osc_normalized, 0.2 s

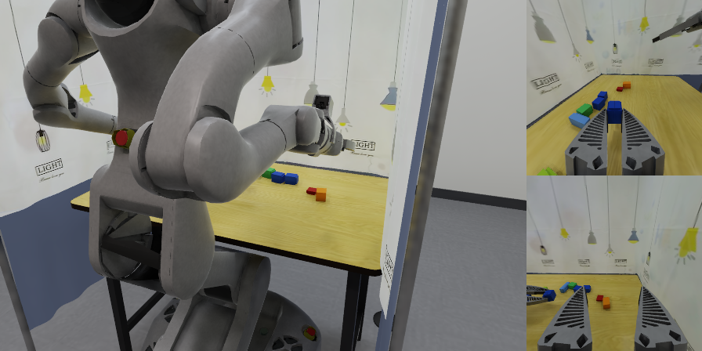R 359 -249 229, 93 3 -37, 3 -100 -1, 119. L 477 65 73, 28 -88 -38, -96 -28 -7, 32. Camera -604 -440 529, 86 35 -38, 37 -93 0

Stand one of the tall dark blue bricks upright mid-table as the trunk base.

[0.000, 0.000, 0.000, 0.000, 0.000, 0.000, -0.99, -0.009, -0.008, -0.143, -0.061, 0.048, 0.041, 1.00]
